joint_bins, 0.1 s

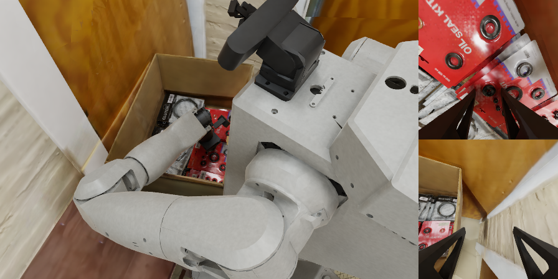R joints 2 -5 -33 130 55 -38 83, 469 -430 212, 78 3 -63, 33 -87 37, 89. L joints 59 16 -107 -91 26 54 30, 362 -145 -114, -6 -16 -99, -97 25 2, 47. Camera -14 342 979, 31 -40 -86, -79 -61 0

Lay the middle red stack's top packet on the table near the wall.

128 128 128 128 128 128 128 252 126 129 130 127 123 128 129 10
